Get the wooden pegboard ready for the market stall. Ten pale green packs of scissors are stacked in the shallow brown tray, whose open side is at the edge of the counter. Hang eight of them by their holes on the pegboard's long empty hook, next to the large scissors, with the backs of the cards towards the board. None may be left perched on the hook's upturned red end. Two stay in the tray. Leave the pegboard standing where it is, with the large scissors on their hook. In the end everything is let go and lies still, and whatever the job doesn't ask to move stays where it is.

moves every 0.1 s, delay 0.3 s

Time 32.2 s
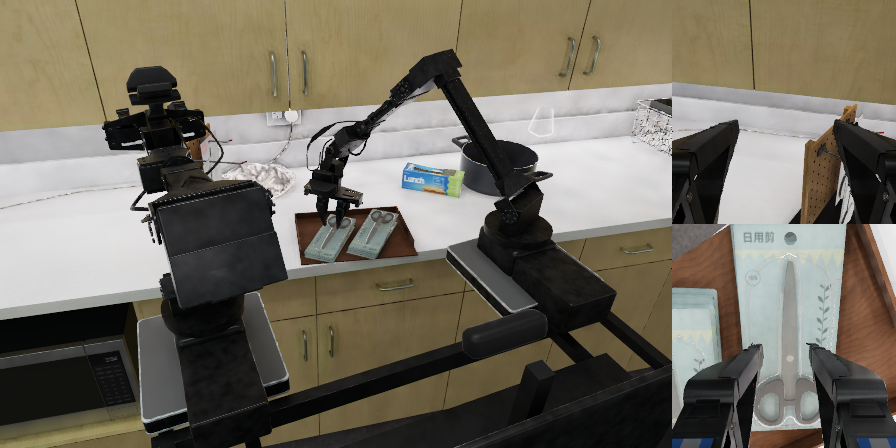C531 R498673526491600497406493534031 L418570459457496590590501543065

R502507499
R502506499
R501505500
R501503500
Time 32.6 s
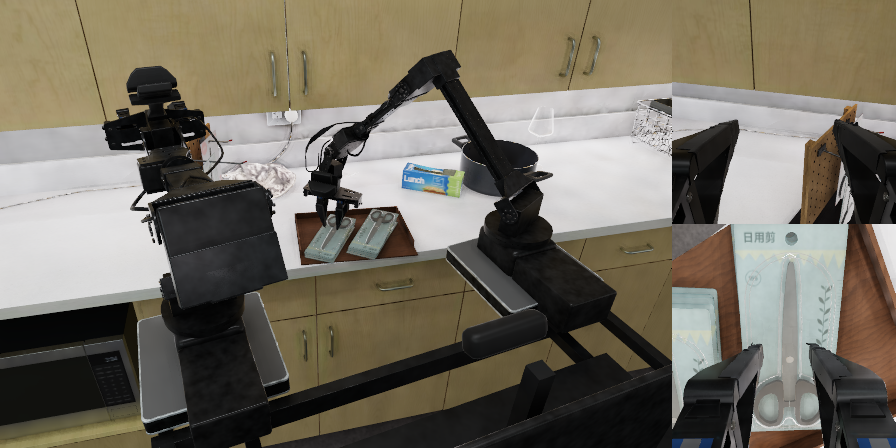C531 R498673526492600497406494533031 L418570459457496590590501543065

hold
hold
hold
R497506500501501500500
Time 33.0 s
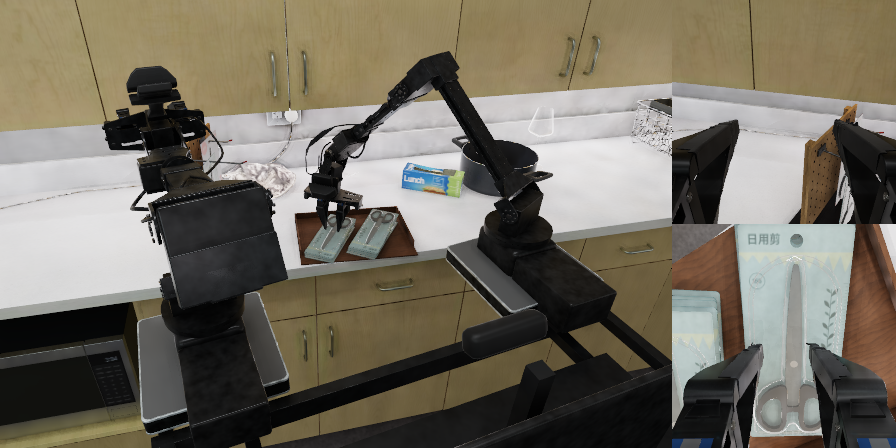C531 R498674526493600496406495533031 L418570459457496590590501543065

R495510500
R493511500500502500500
R494509499
R495508500500502500500
R497506501
R498505499
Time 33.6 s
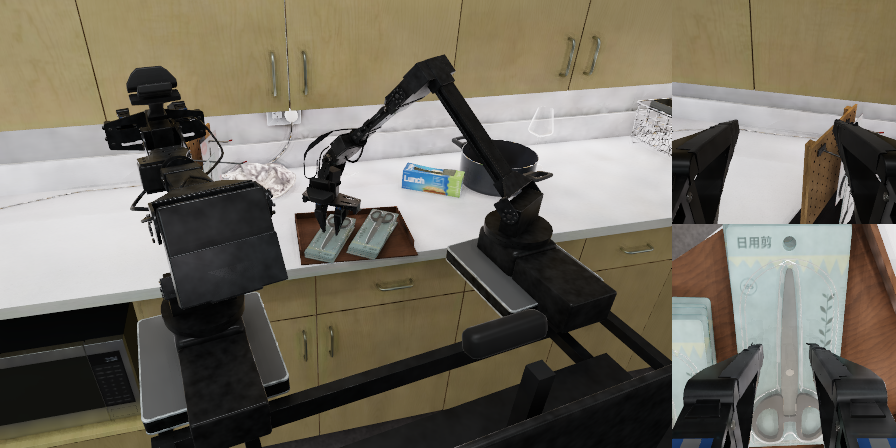C531 R497678526493600497406495535031 L418570459457496590590501543065

R499505499
R499505499
R500505499
R499503499
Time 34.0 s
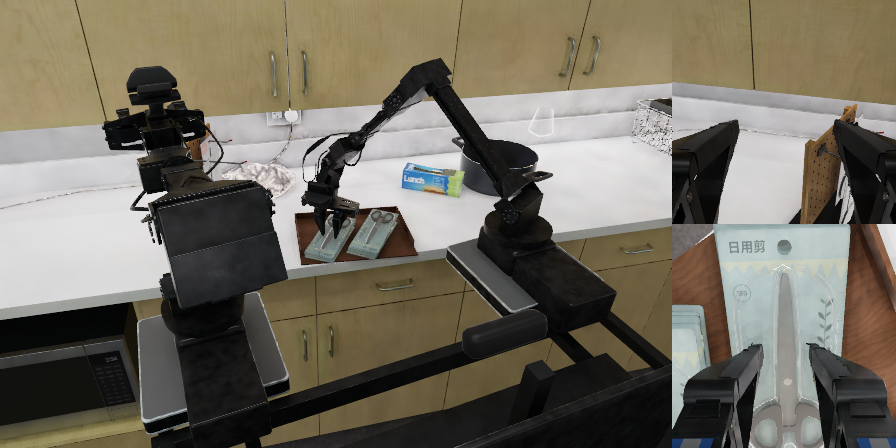C531 R496680526493600497407495536031 L418570459457496590590501543065

R499502499
R500502499
R501503499
R501503499
R501503498
R501503498
R501503498
R500502499
R501503498
R500502499
R500502499
R500502499
R501503498
R501502498
R501502498500500500494
R501502498500500500494
R501502498500500500488
R501502498500500499488
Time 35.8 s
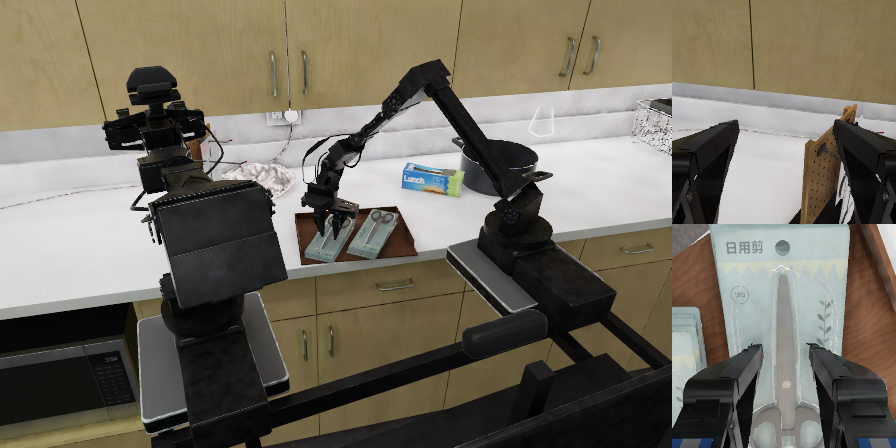C531 R496681526493600498407494536031 L418570459457496590590501543065

R502503497499500499488
R502502498499500499489
R502502498499500499490
R501502498499500500494
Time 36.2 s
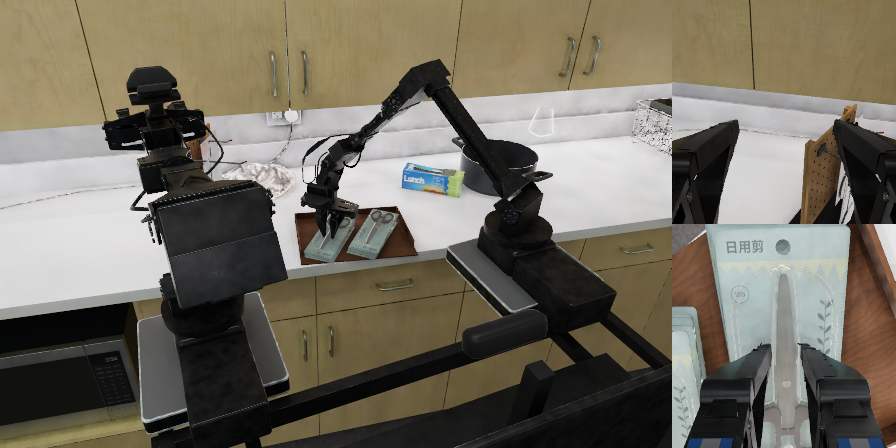C531 R496681526492600498407494536019 L418570459457496590590501543065

R501502498499500500494
R502499498499500499494
R501496497499500499504
R501490498
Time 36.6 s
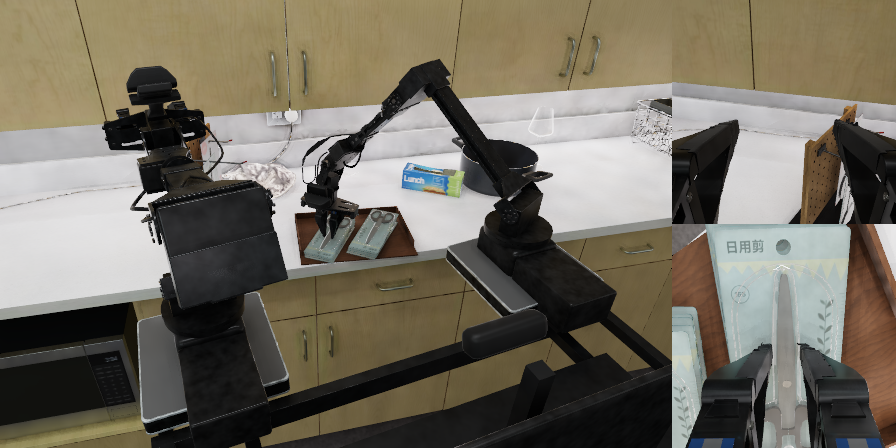C531 R496681526493600498407494537019 L418570459457496590590501543065

R502484498
R501485498
R499486501
R497486503
R497487503
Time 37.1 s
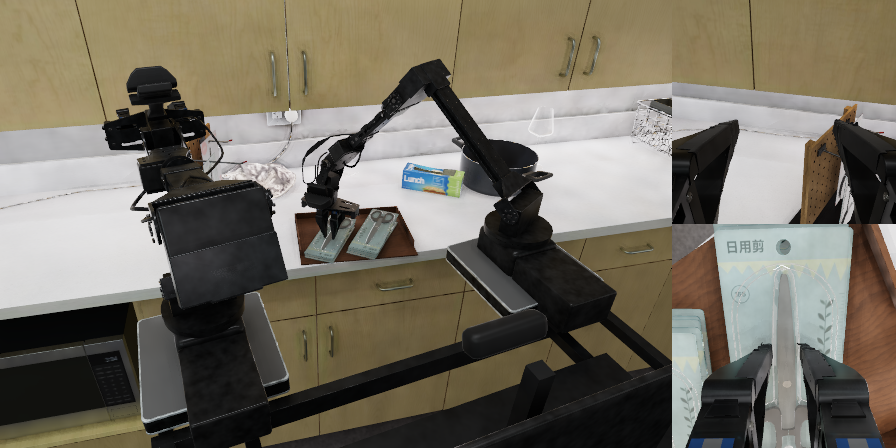C531 R496681526494600497407495536019 L418570459457496590590501543065

R497486504
R497487504
R497489504
R498493503
R499496502
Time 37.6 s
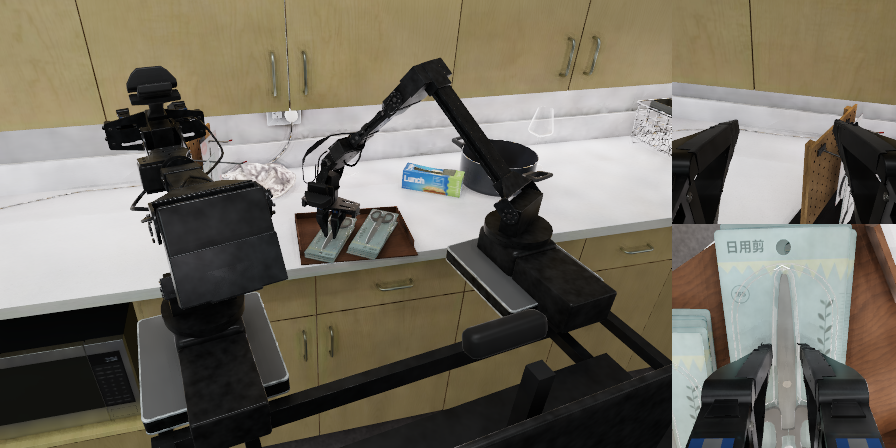C531 R497679525494600496407496537019 L418570459457496590590501543065

R499498501
hold
hold
hold
